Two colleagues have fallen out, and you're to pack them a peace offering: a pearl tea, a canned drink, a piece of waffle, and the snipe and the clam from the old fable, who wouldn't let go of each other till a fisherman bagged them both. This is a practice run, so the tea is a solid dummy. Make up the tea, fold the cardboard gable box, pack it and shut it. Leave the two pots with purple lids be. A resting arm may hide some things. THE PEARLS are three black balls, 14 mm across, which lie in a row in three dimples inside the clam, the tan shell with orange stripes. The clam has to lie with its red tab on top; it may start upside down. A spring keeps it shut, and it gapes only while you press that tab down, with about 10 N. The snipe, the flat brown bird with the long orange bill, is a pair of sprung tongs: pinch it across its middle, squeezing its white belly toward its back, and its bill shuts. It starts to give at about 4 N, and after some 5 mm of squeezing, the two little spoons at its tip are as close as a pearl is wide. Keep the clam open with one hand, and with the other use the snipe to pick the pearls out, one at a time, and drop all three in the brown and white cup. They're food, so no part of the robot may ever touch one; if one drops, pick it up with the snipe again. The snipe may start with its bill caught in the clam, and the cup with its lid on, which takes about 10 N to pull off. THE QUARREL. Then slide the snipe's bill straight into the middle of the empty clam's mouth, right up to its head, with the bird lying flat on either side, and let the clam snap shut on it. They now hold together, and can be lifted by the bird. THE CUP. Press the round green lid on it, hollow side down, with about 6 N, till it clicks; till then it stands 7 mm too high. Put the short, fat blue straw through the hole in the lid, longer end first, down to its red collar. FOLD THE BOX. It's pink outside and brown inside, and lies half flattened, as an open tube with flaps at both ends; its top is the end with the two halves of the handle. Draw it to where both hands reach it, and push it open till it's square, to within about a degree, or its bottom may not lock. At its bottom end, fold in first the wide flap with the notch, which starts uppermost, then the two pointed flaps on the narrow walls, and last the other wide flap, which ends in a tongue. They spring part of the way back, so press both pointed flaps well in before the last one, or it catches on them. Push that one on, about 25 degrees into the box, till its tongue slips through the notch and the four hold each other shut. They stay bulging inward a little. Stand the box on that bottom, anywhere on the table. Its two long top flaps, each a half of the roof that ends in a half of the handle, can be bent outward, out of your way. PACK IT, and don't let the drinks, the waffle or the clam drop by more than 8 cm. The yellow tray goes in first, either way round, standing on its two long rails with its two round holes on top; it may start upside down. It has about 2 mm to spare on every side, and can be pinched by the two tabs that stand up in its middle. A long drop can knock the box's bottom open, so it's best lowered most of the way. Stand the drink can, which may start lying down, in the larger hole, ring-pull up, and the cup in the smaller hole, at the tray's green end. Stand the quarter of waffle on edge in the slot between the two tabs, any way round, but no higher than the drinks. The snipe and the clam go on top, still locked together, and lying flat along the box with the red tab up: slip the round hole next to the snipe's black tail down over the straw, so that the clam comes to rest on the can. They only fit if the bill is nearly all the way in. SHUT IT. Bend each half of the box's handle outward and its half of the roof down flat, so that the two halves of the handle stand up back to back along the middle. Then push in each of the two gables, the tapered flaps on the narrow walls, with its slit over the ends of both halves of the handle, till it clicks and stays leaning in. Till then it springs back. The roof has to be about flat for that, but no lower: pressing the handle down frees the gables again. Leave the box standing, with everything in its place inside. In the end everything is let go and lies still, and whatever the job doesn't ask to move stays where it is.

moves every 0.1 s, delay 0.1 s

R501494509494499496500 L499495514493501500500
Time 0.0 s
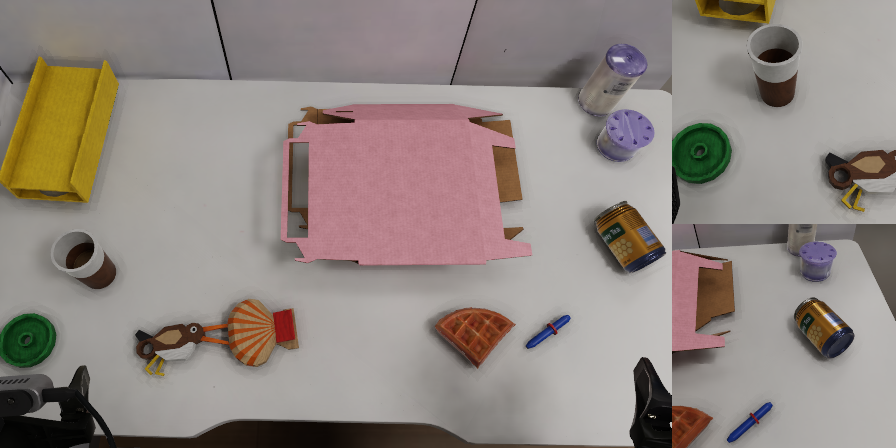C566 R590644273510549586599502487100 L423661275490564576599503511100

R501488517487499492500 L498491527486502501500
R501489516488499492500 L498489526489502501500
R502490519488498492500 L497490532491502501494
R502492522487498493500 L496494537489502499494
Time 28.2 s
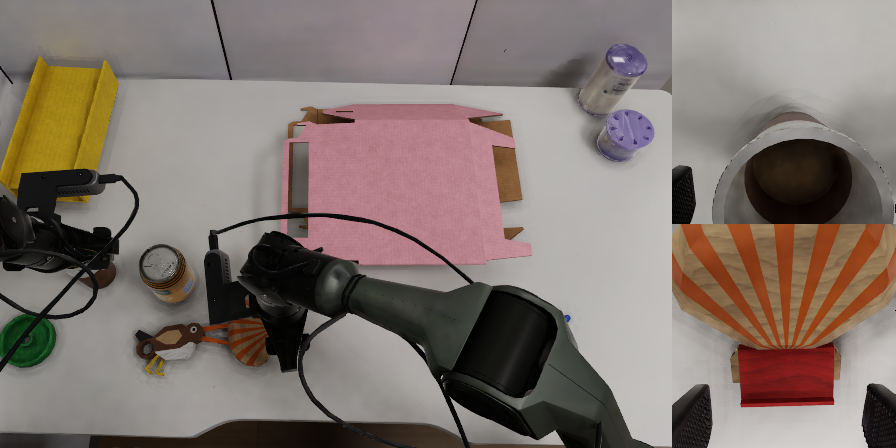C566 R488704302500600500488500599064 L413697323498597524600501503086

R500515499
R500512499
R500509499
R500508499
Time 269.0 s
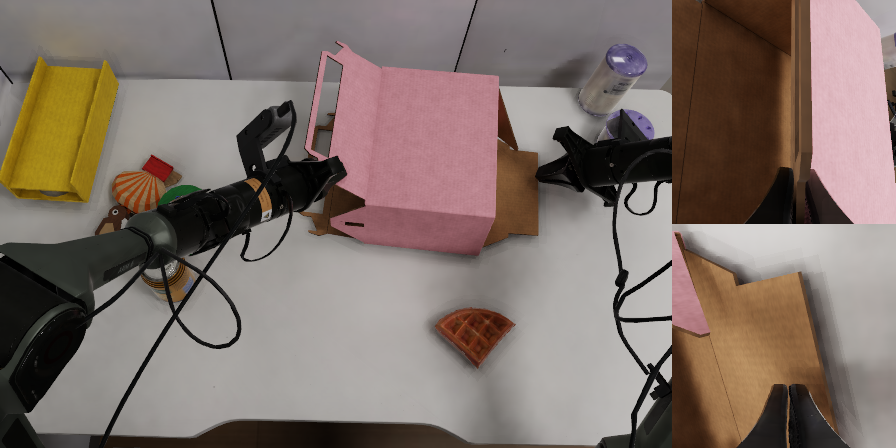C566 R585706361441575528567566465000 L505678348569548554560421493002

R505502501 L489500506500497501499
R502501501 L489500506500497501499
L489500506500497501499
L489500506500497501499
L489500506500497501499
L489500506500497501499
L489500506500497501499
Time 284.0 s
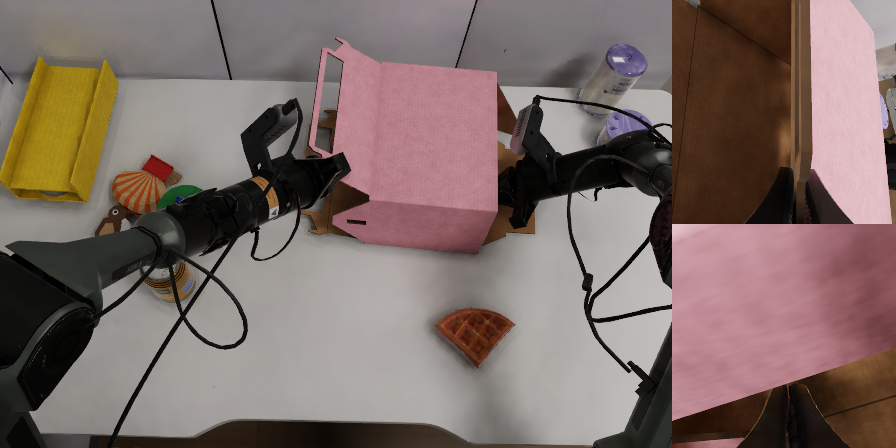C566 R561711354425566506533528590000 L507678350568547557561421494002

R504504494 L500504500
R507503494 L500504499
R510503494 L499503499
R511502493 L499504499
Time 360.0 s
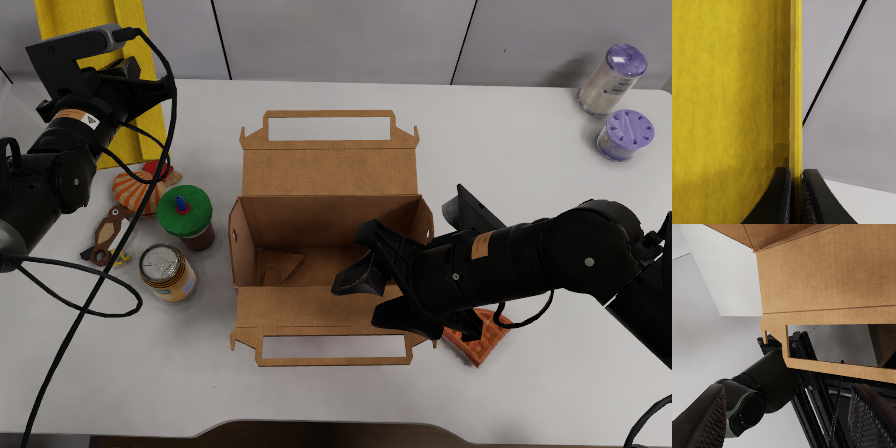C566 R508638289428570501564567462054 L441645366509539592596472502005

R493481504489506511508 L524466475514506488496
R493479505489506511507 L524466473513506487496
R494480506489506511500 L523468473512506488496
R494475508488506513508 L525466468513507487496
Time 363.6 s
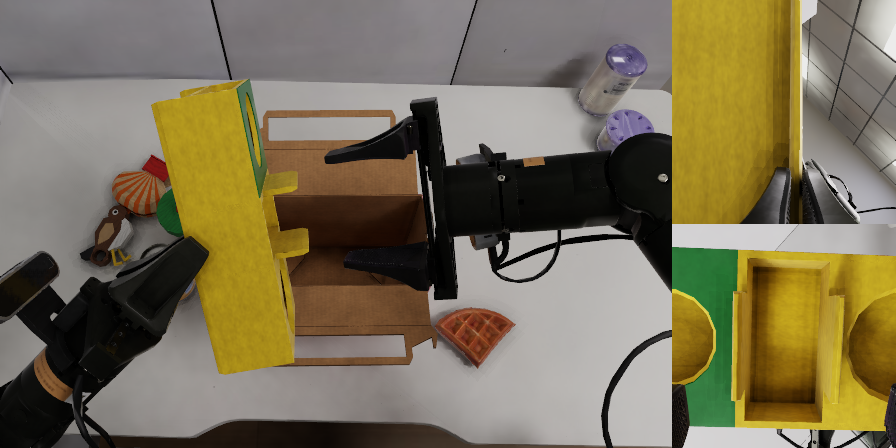C566 R504611300404527503517567427084 L477607292572458556506424435005

L497498497
L497498498
L497498498
L497498498
L497498498
L497498498
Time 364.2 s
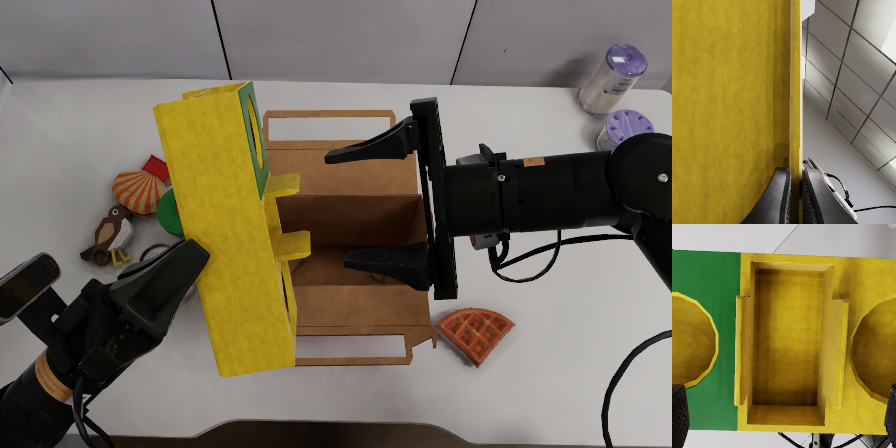C566 R504611300404527503517567427084 L477607292572458555506424435005

L497499498
L498499499
L498499499
L498499499
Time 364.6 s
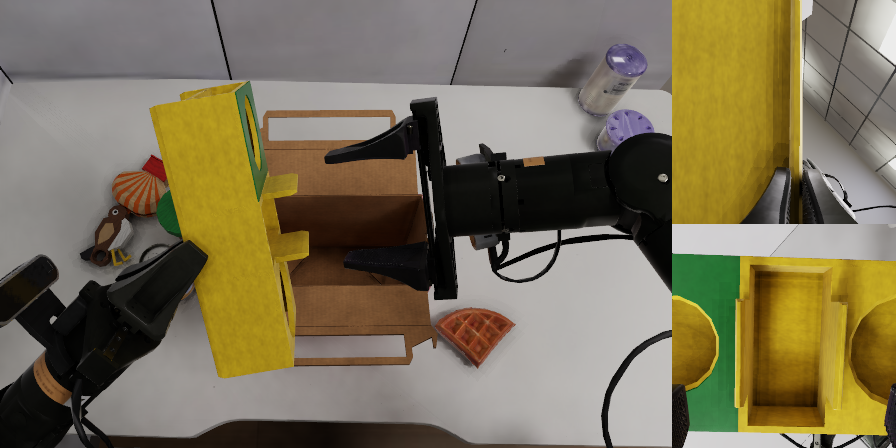C566 R504611300404527503517567427084 L476607292571457555506425434005

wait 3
R491503501499499501500
R485506502
R482508502499499501500
R483506503499499501500
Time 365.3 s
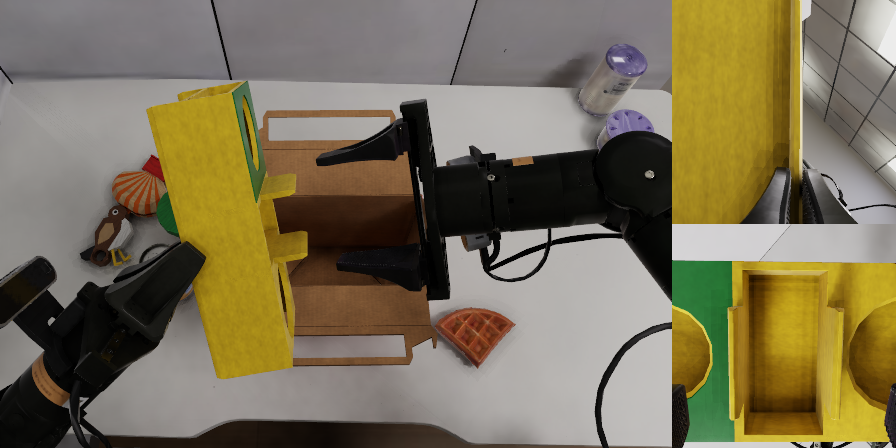C566 R501612300404527501518565426084 L476606291571457555505425434005

R485505504
R489503503
R491502502
R491502502
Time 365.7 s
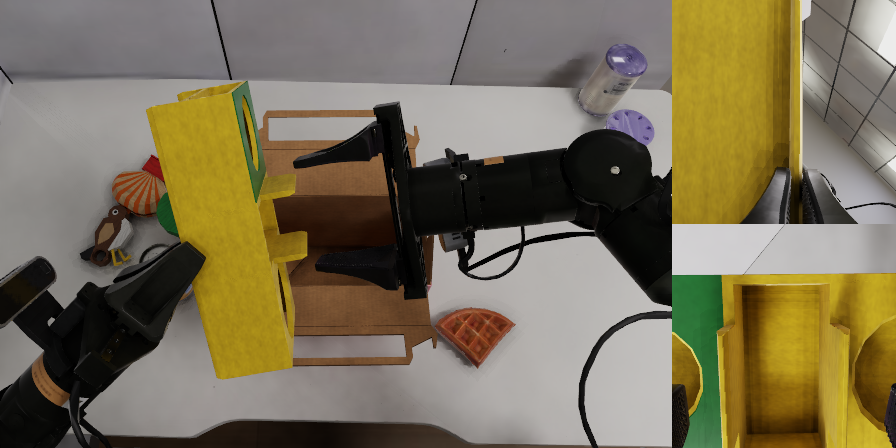C566 R497614301404527499518564425084 L476606291571456555505425434005

R490502502
R490502502
R491501502
R495500501
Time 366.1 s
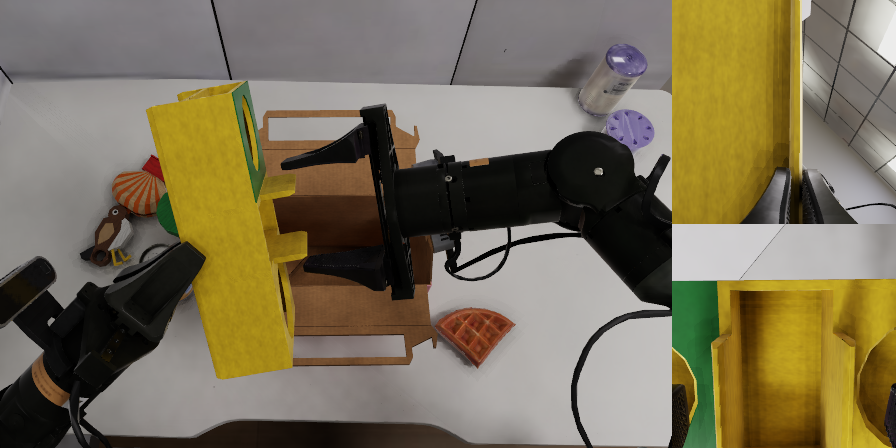C566 R495615301404527499518564425084 L476606291571457555505425434005

R497499501
R498499501501500500465
R498499501501500500465
R499500501501500500478
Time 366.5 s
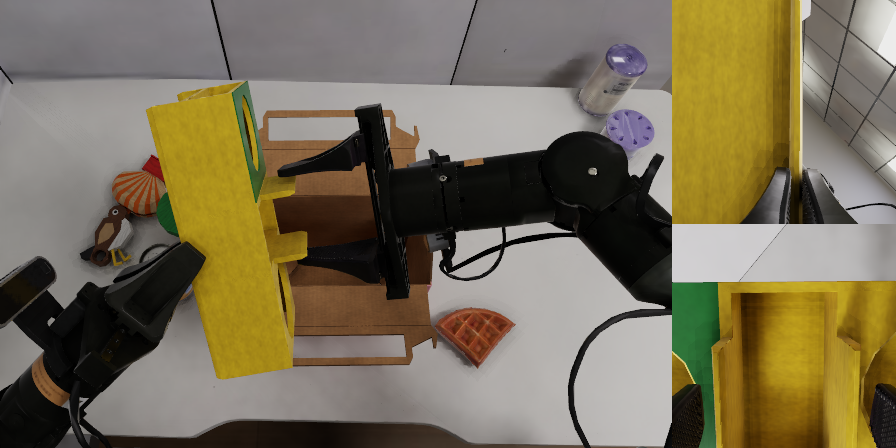C566 R494615301404526499518564425065 L476606291571456555505425434005

R499500501501500500490
R499500501501500500491
R499500501501501500491
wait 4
L500500500500500500526
L500500500500500500526
L488507496500498501519
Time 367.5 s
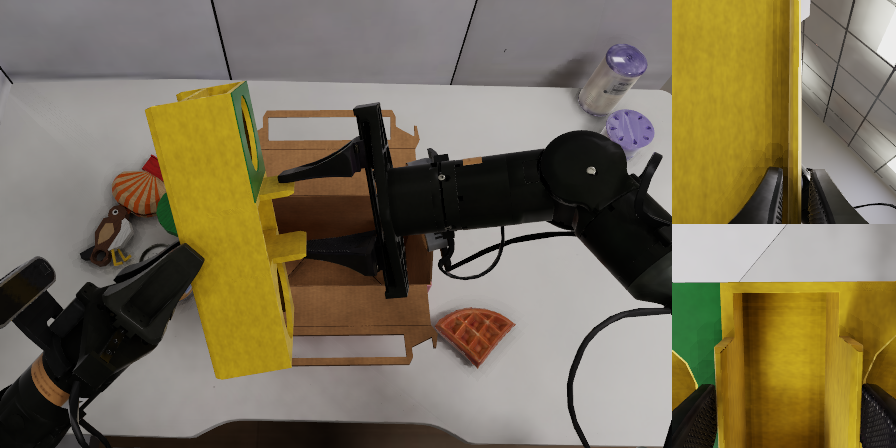C566 R494615301404526499518564426059 L476606291571456555505425434019

L476516492499496502500
L473521489498497503500
L478519502498492506500
L481514516499487508500
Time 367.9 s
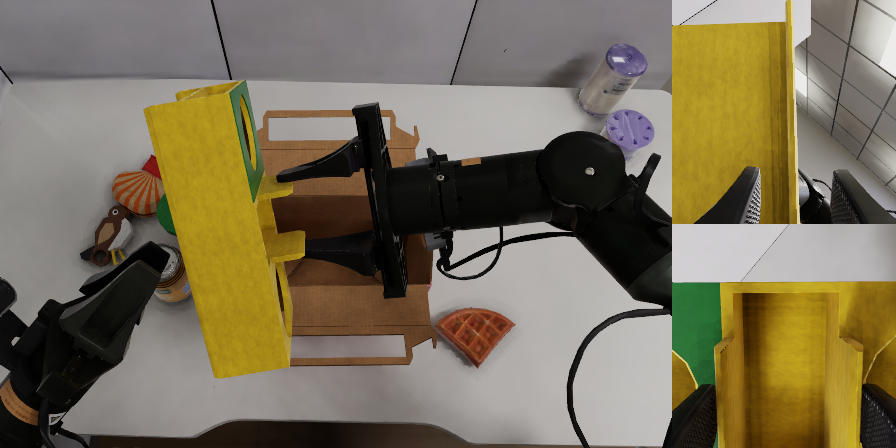C566 R493615301404526499518564426059 L467608289567455559511427432030

R500505494505496495490 L480510529499482510506
R499510488511493490490 L477509535499479510506
R500513485515490485490 L477509538498478512506
R501513486517490484490 L475510541497476513500
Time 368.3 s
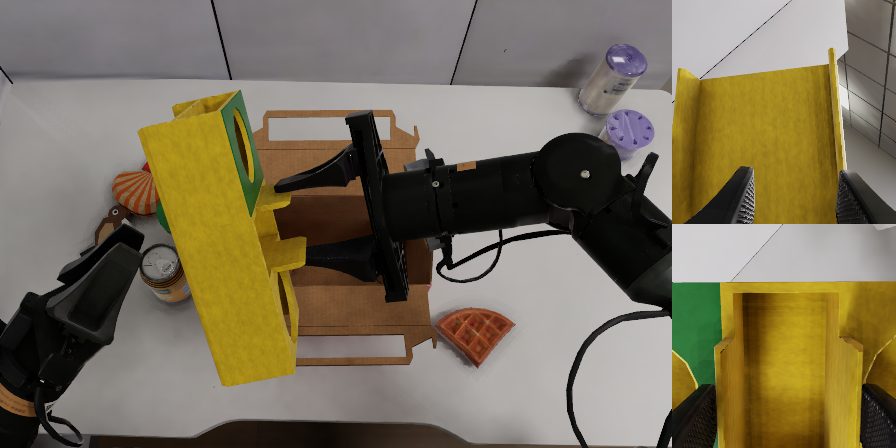C566 R493617300405533498525568431059 L461611296560460570529430435035

R503512488517490483490 L473512541496476513500
R505512490517491483490 L471514541494477514500
R507511494518492483490 L472516538493478515505
R508511497518493483490 L472518537492479515505
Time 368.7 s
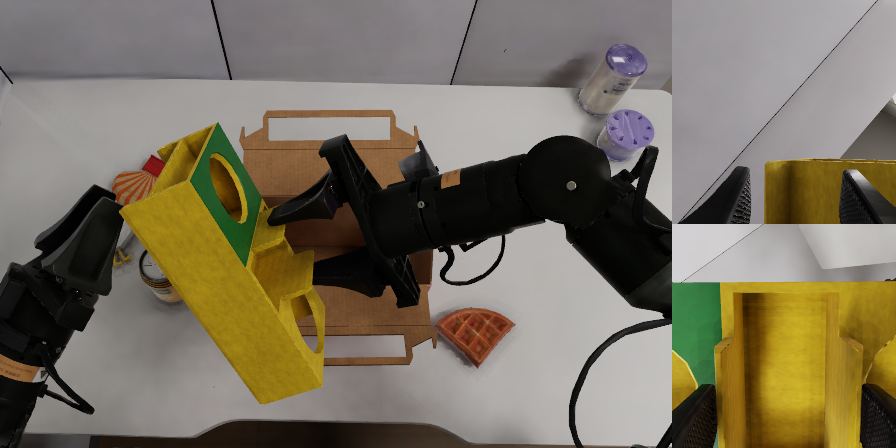C566 R494621295413550496545573448059 L454614307546469583554435446039

R509508502519494484490 L471521535491479516506
R511505505519495484490 L471522534490480516500
R512502510520497484490 L472524531489482517500
R513499513520499484490 L473526530487483518500
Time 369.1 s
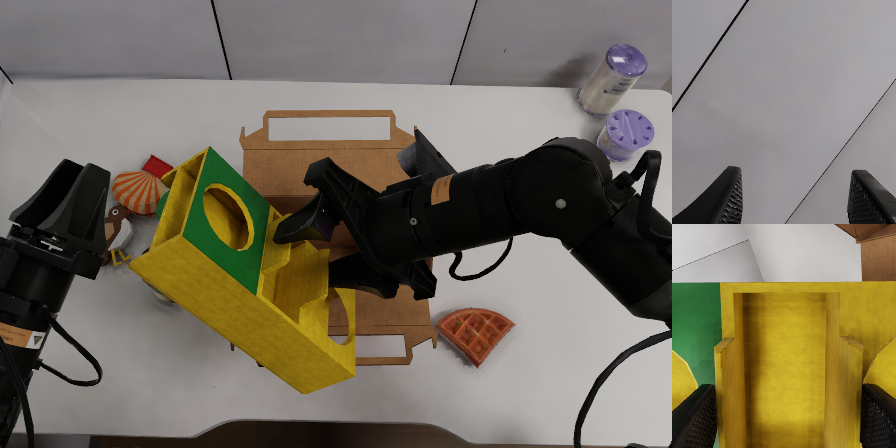C566 R496624295424565502561573468059 L445619317531482593574443464045

R513498516520500484490 L474529527486485518505
R513498519520500484490 L474530526486485518505
R512499521520500484490 L475532523484487518506
R512499522521501483490 L476533520483489519500
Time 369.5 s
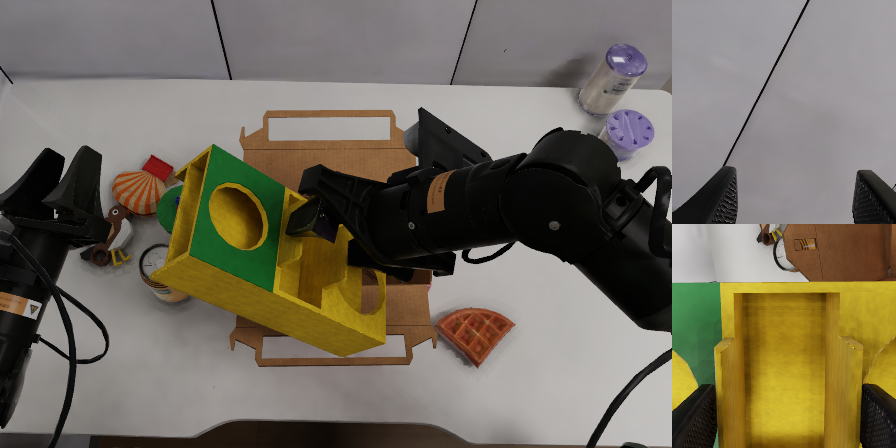C566 R500623298434574514572568483059 L439626324519496598587454481049

R512502525520501483490 L478534517482491518505
R511503527520502482490 L479536515482492518500
R508514529517502480490 L481537513481493519505
R505524529514502478490 L482537511480494518500
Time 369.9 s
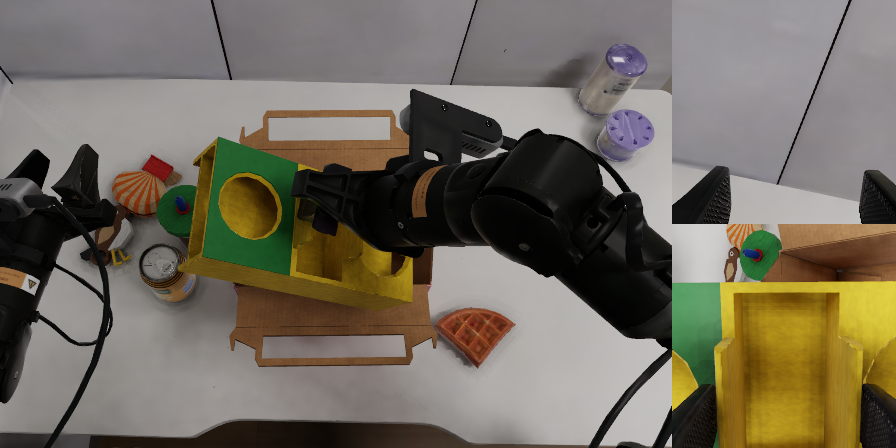C566 R503625305450580532585553499059 L431637330506517598597474498056

R502534526510502478490 L486535508480497516505
R501538523507502479490 L490534505481499514500
R500533518505501483490 L494529503483501511500
R502520512504501489490 L493530502483502512500
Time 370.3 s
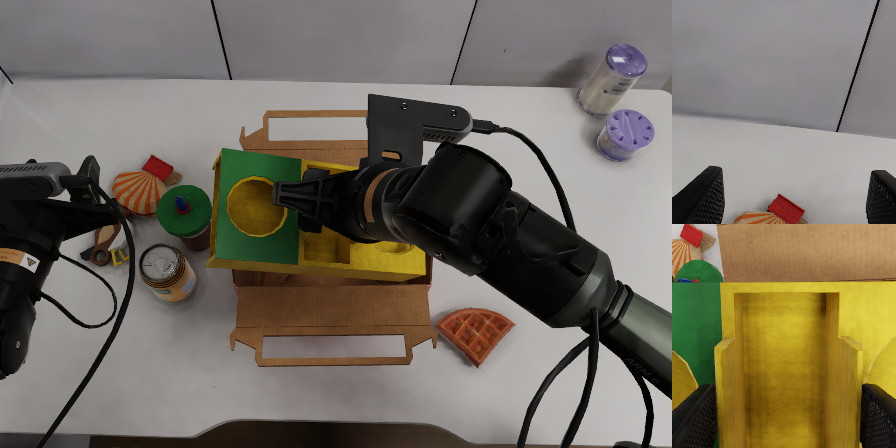C566 R503634312467586540594535503059 L427646332499534594599491505061

R503509507502501494490 L492532502481502513500
R503502504502502497490 L493535499479504514506
R503500503 L496537497477506514506
R503500503 L499536494477508513506
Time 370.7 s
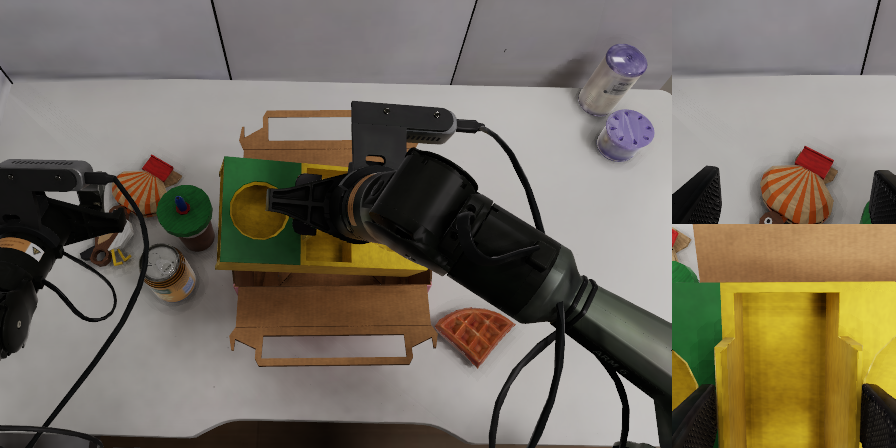C566 R503639314474587541596527504059 L425656332496552586600506501065

R503500503 L501536493477510512500
R503500504 L503535491477512511505
R503500503 L505534490477513509500
R503500503 L508531488478514507505
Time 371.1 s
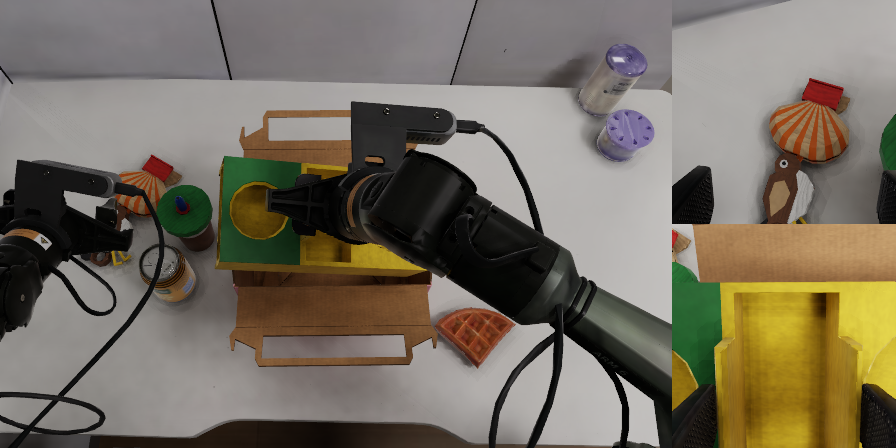C566 R503639314475587542596526503059 L425666329497569572597520486071

R503501503 L510529486479516505500
R503500504 L513527485480517504500
R503500504 L515526484480518503500
R503500504 L517524484481519501506
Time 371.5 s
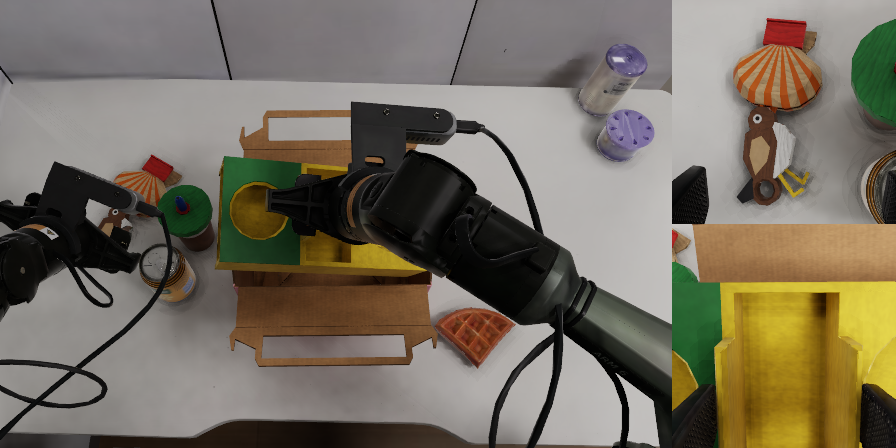C566 R503639314475587541596526503059 L428674325503582557591522465074

R503500504 L518522483481519500506
R503500504 L513516487486514499500
R502500503 L513513488488513498500
R502499502 L513511488489513497500
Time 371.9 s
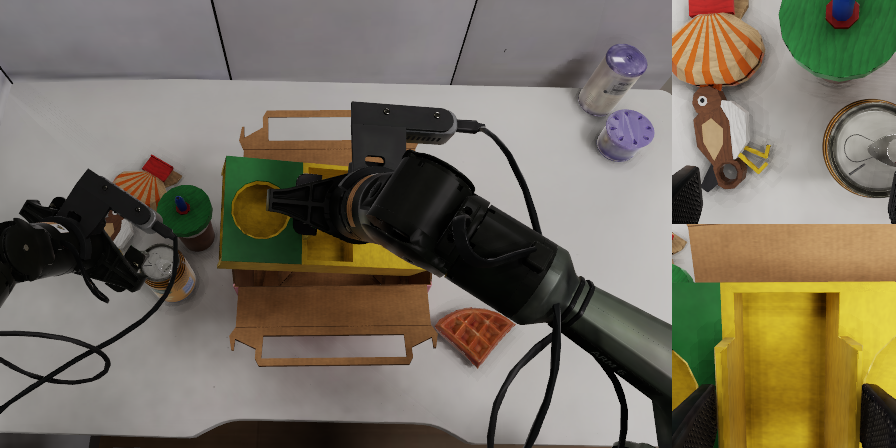C566 R503640314476587542597525503059 L432679321510590543583517447080

L514510488489513497500
L510508491491509498500
L509506492492507498505
L509506492493507497505
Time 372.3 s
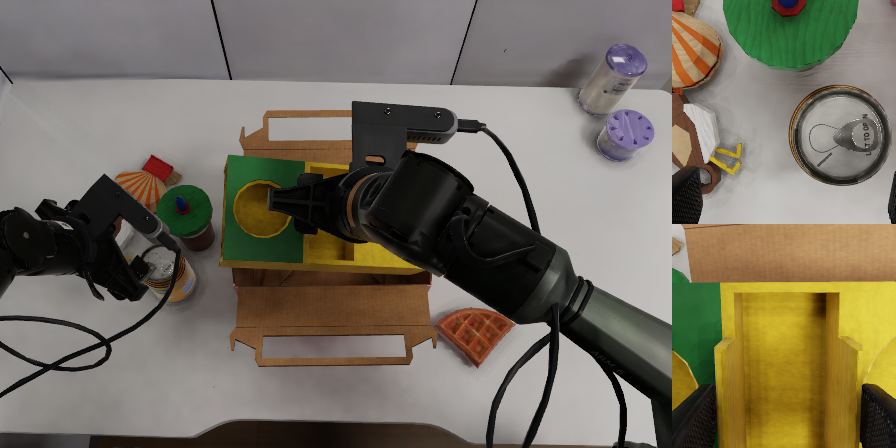C566 R503640314476587542597525503059 L435681319516593534576511435081

L510506491493508497500
L511506491492509497500
L510506491492508497500
L509506492493507497500
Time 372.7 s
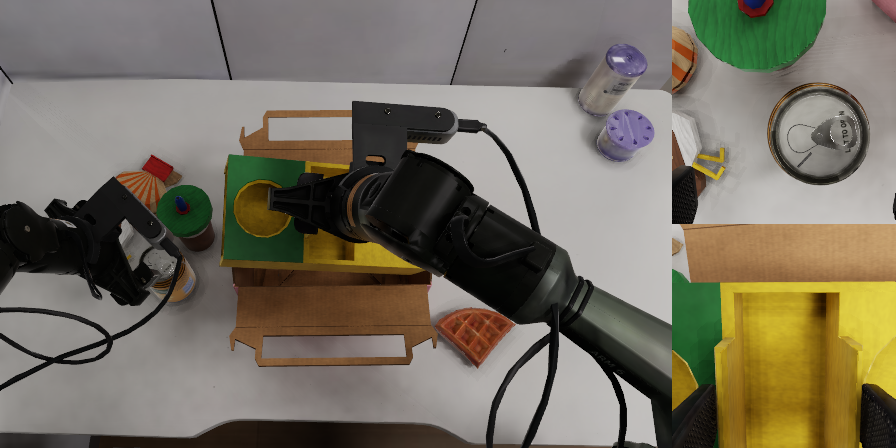C566 R503640314477587542597525502059 L437682317520593529570507429084

L507505493494505498500
L505504494495503498500
L504503495496502498500
L503503496496501498500
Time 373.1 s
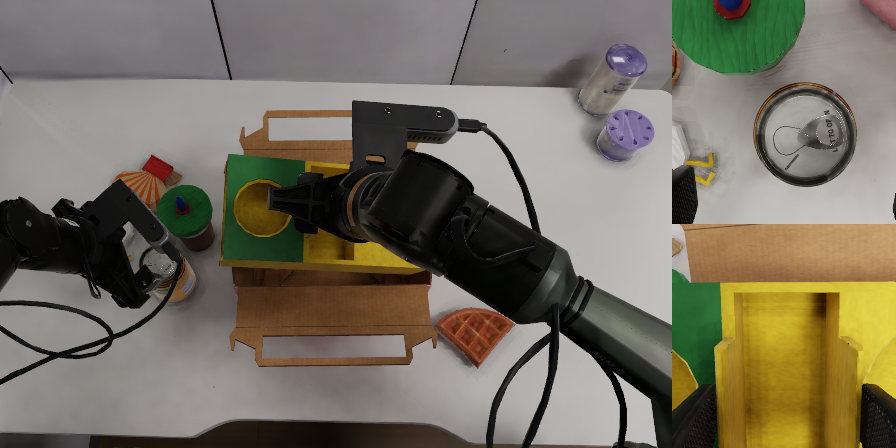C566 R503640314477587543597525502059 L438683317522594526567505426084

L503503496496501498500
L503503496496500499500
L503503496496500499500
L502503496496500499500
L502503496496500499500
L502503496496500499500
L502503496496500499500
L502503496496500499500
L502503496496500499500
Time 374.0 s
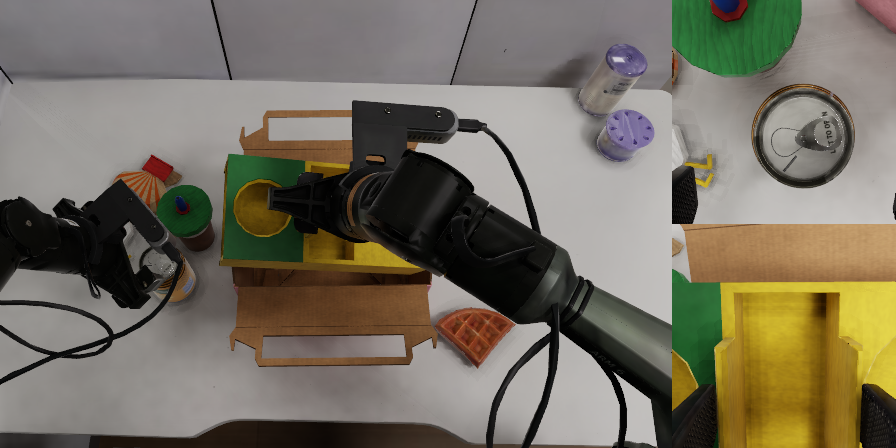C566 R503640314477587543597525502059 L438683317523594526567504426084

L501502497497500499500
L501501498
hold
hold
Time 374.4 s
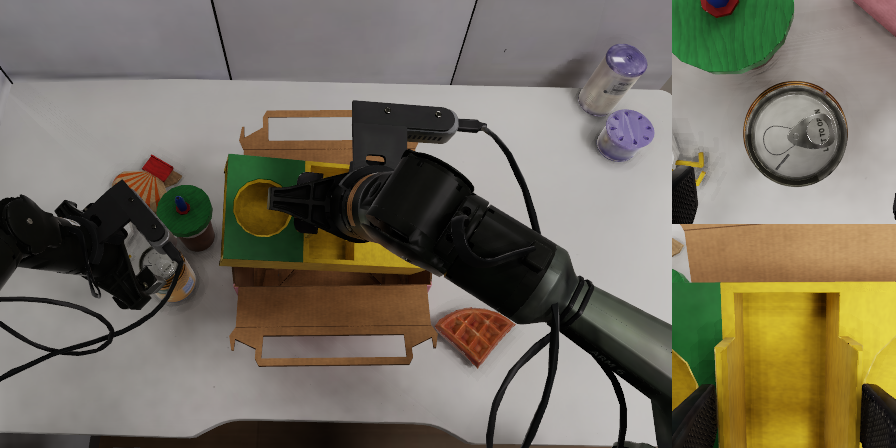C566 R503640314477587543597525502059 L439683316523594524567502426084

hold
R499506501497499499490
R498511503494499499490
R496517503492499498490
R495522503490499497490
R499521502492499497490
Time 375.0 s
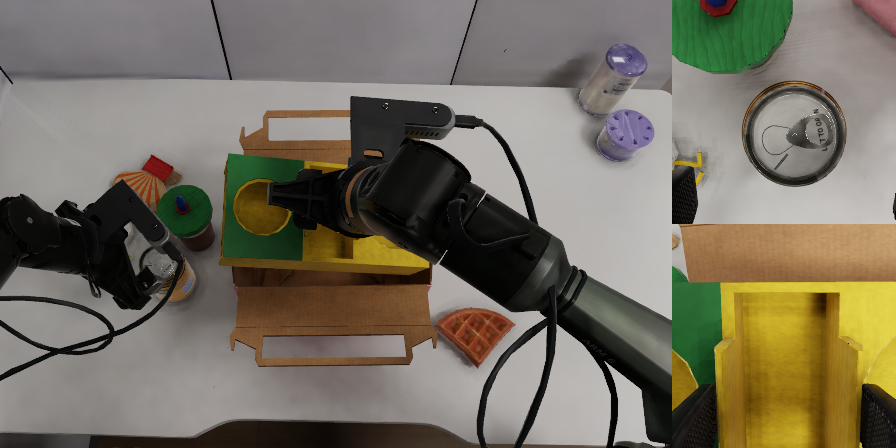C566 R503642316477589539597524502059 L439683316524594523567502425084

R503519501493499497490
R505517501496499496490
R505520500497499494490
R503523498498499492490
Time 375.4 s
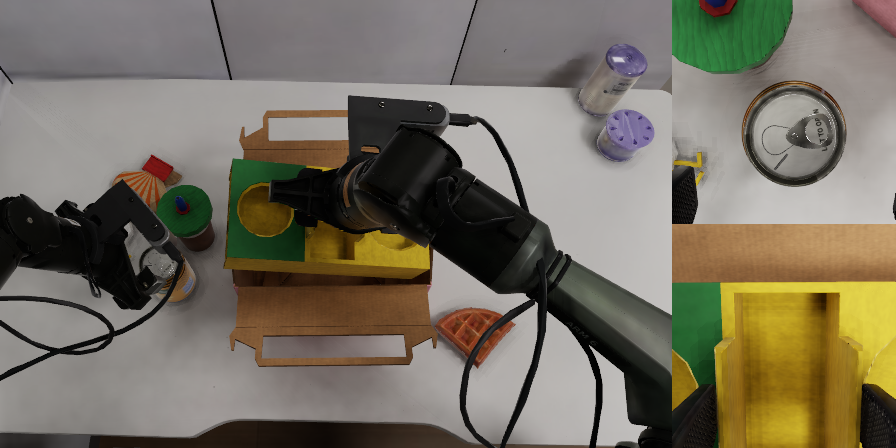C566 R504645317479591534597522501059 L439683316524594523567502425084

R501524497500500491490
R500522498500500492490
R499520499499500493490
R499518500498500495490
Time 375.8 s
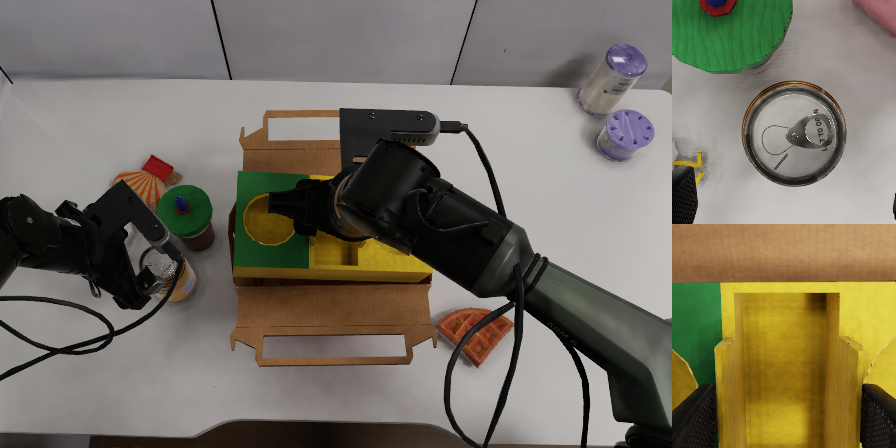C566 R504650317485593535599516501059 L439683316524594523567502425084

R499517500497500496490
R499516499497500496490
R499515500497500496490
R499513500497500497490
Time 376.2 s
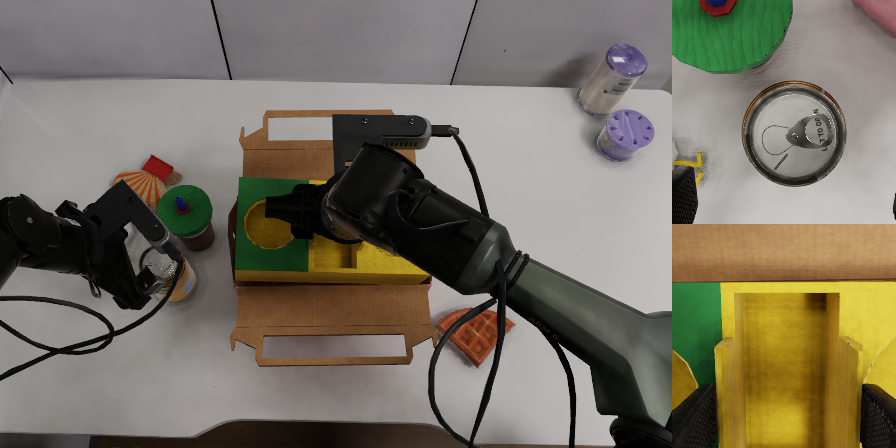C566 R504653317488594533599512500059 L439683316524594523567502425084

R499509500
R500506499
R500505499
R500505499
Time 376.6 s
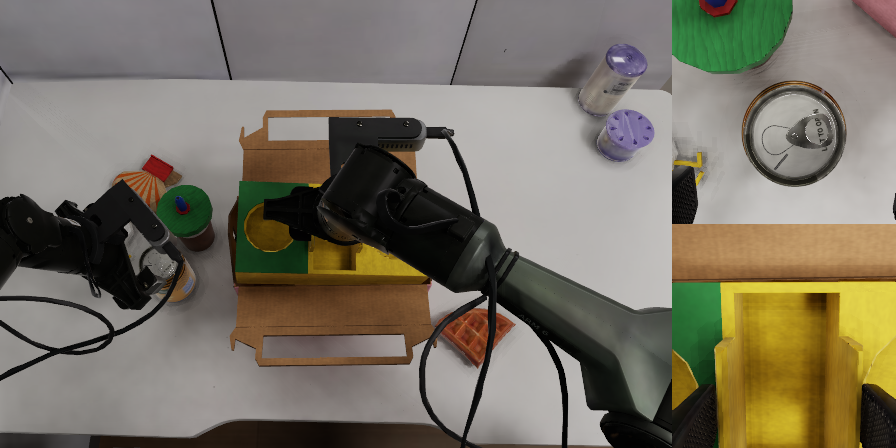C566 R503655317490594533599511500059 L439683316524594523567502425084

R500505499
R500505499
R500505499
R500504499
R500503499
R500502499
hold
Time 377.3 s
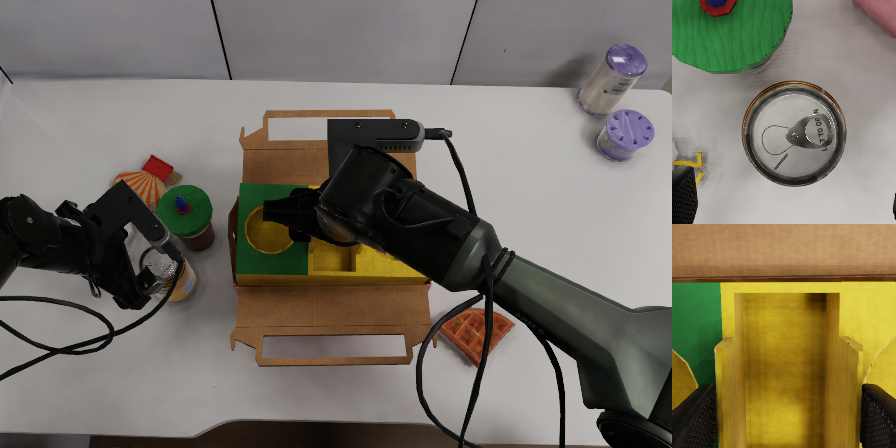C566 R503656317490594532599510500059 L439683316524594523567502425084

hold
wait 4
R499506500499500499490
R499512501498500498490
R498517502497500497490
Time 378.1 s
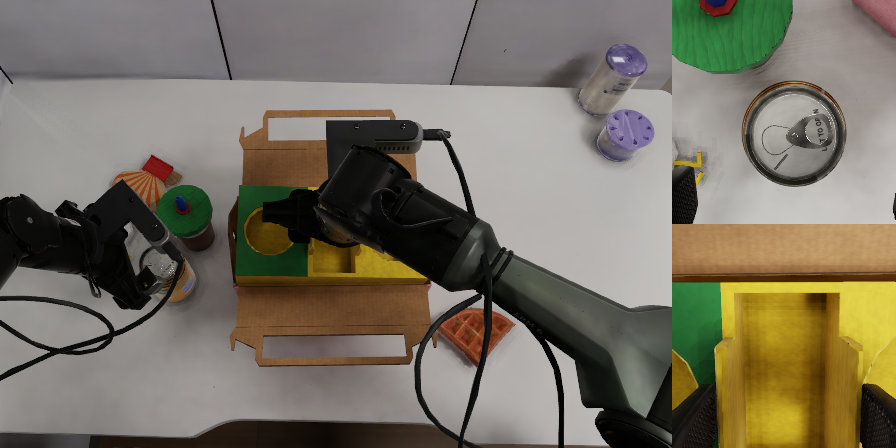C566 R503657317491595531600510500059 L439683316524594523567502425084

R498518503496500497490
R498520503496500497490
R497521503497500497490
R497524503497500496490
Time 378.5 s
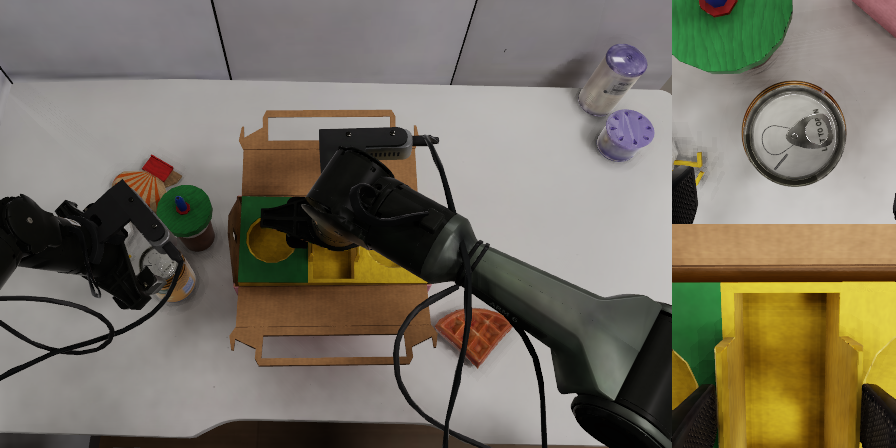C566 R503663317494596527600506500059 L439683316524594523567502425084

R496526503497500496490
R496528503
R496528503
R497527503
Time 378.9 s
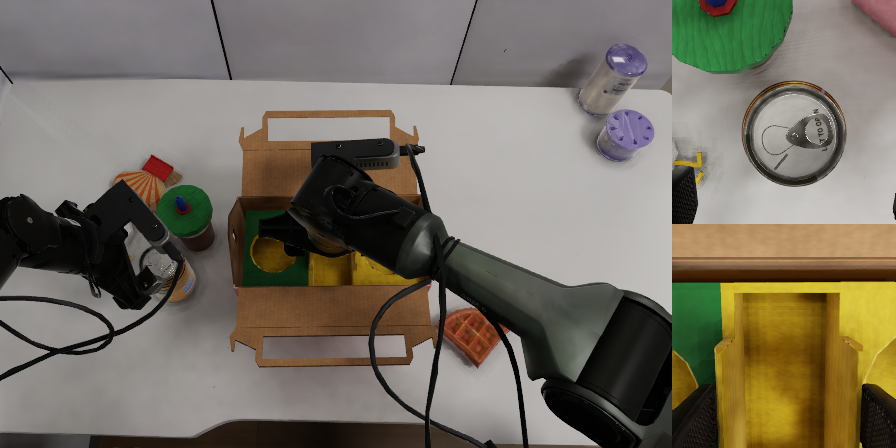C566 R502672318500597522600500500059 L439683316524594523567502425084

R498527502501500500490
R499525503
R499522503
R499514503
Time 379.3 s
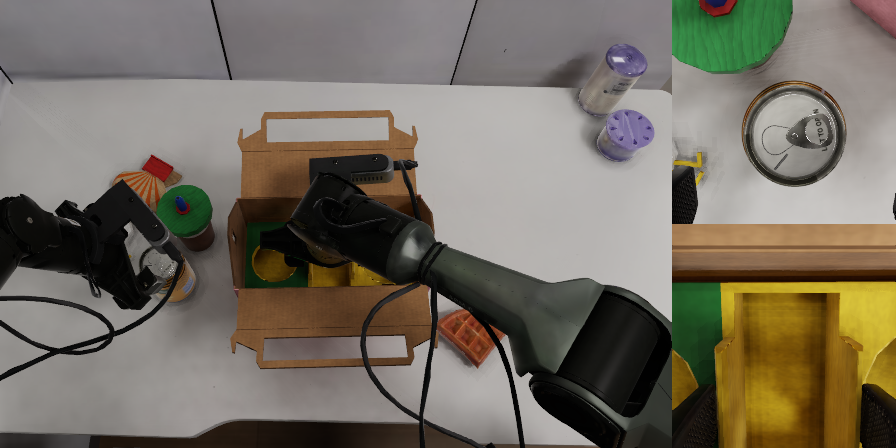C566 R502680317500598522600500501059 L439683316524594523567502425084

R499512503
R500511503
R500512503
R500509503
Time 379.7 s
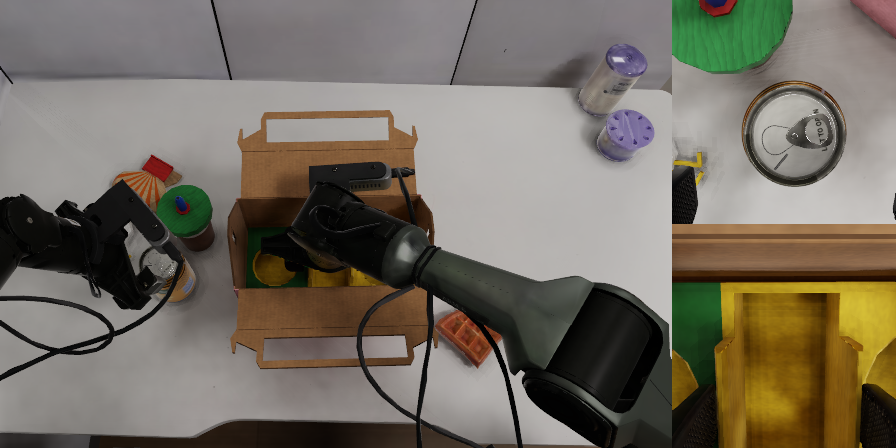C566 R502685317500598522600500501059 L439683316524594523567502425084

R500508503
R500508503
R500509503
R501510503
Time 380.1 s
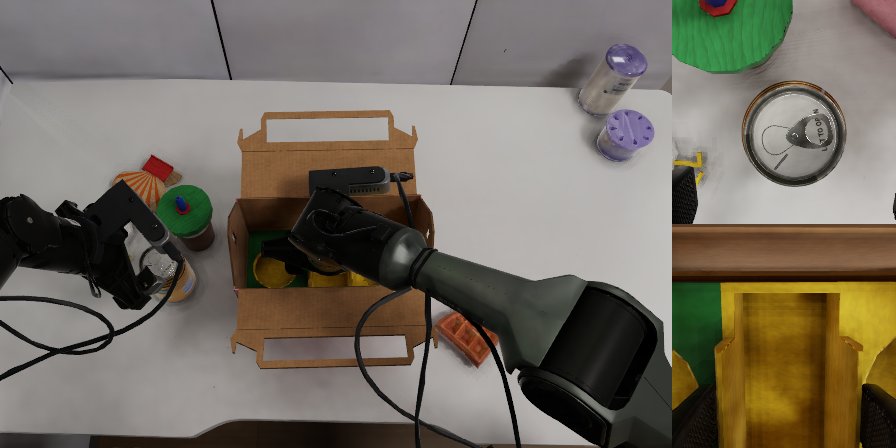C566 R501687317500598522600500501059 L439683316524594523567502425084

R501508503
R501505503
R500503503
R500502503
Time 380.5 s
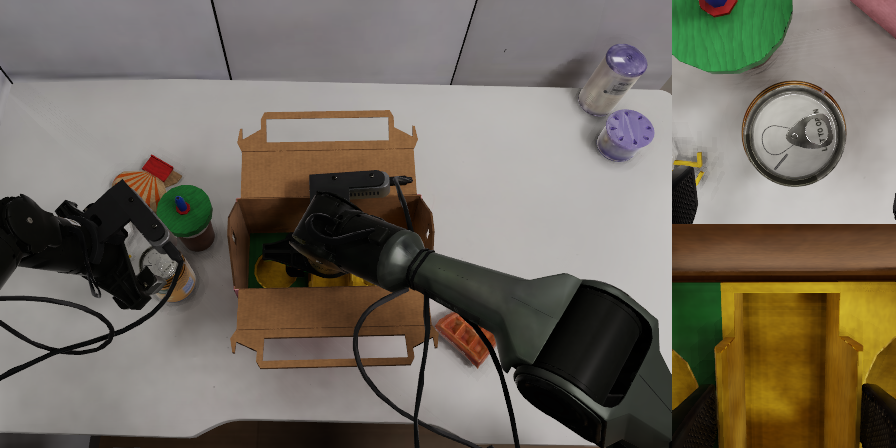C566 R501689318500598522600500501059 L439683316524594523567502425084

R500501502
R500501502
R501501502
R501501502
R501500502
R500500503
R500500503
R500500503
R500500503
R500500503
R500500503
hold
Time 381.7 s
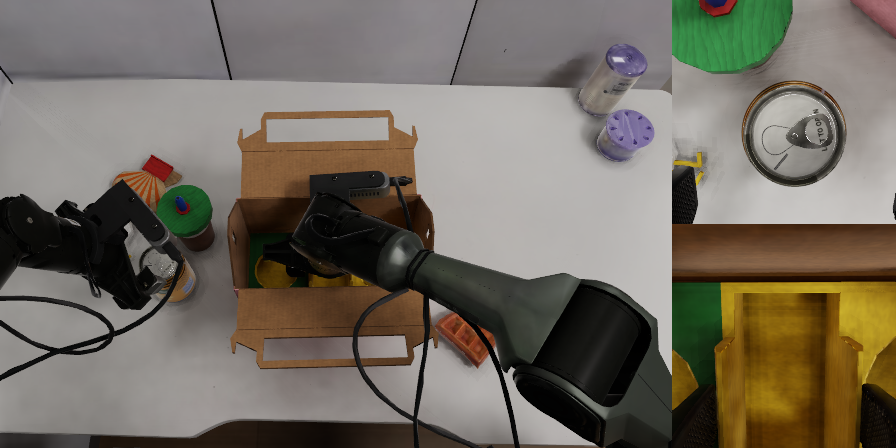C566 R501690318500598522600500501059 L439683316524594523567502425084

hold
hold
hold
hold
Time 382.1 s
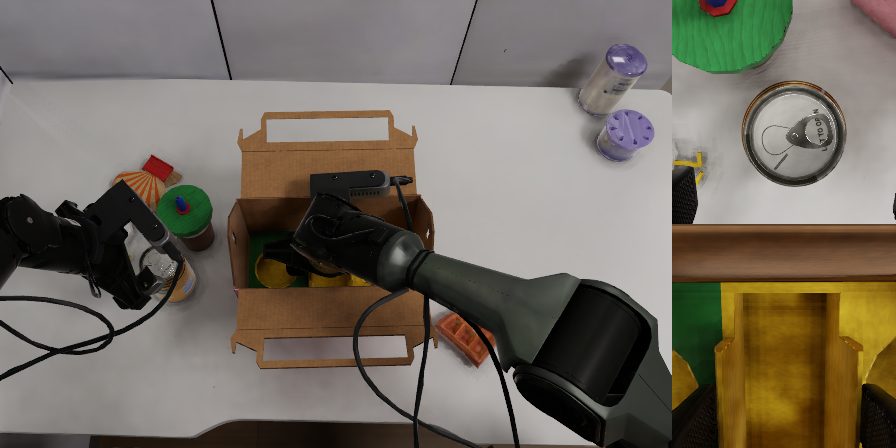C566 R502690318500597523600500501059 L439683316524594523567502425084

hold
R500499500500500500514
R500499500500500500510
R500484499500500500505
R500469499
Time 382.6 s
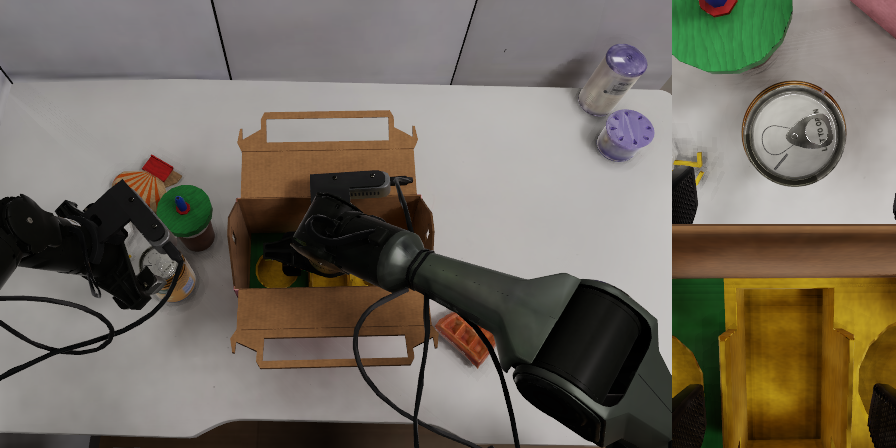C566 R502690318500597523600500501069 L439683316524594523567502425084

R500464499
R501458498 L502511502
R502456497499500501500 L505521505
R502461496 L506523505
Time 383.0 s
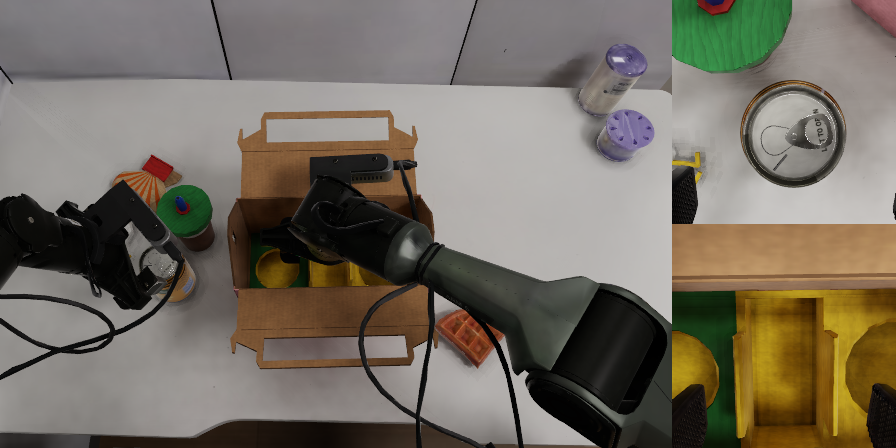C566 R501680320500597525600500500069 L439685316524595523567501426084

R503458494500500504500 L507525505
R504456493502500505500 L507526505
R503461493503500506500 L507524504
R510461492504498506500 L506520502
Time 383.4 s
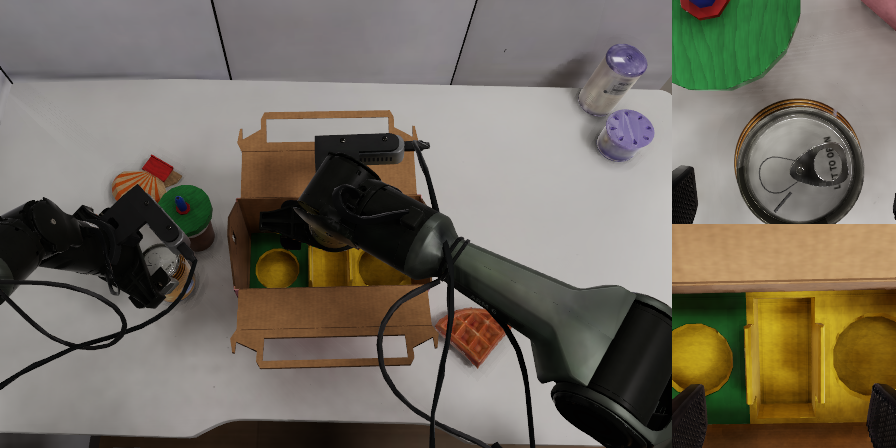C566 R502667319496596527600504499069 L441692318524595522568500426084

R516462489505496506500 L505516501
R517469489504495504500 L503512500
R525479487503493502505 L502508499
R532487486502491501505 L501505498
